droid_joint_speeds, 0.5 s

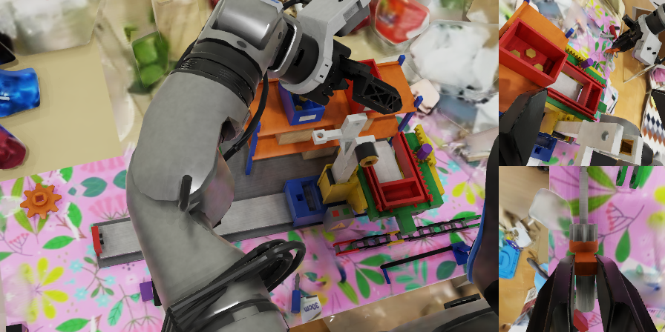R joints -58 -86 107 15 16 -21 28, 158 -320 42, -1 12 -99, 99 11 0, 14. L joints -93 26 -61 40 -71 62 -45, 304 -74 210, -16 -79 -59, -78 -27 57, 80. Camera 20 194 715, 40 -21 -89, -28 -95 10

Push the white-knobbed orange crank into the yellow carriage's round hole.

[-0.13, -0.30, -0.03, -0.29, -0.06, -0.01, -0.04, 1.00, 0.00, 0.00, 0.00, 0.00, 0.00, 0.00, 0.00, 0.01]
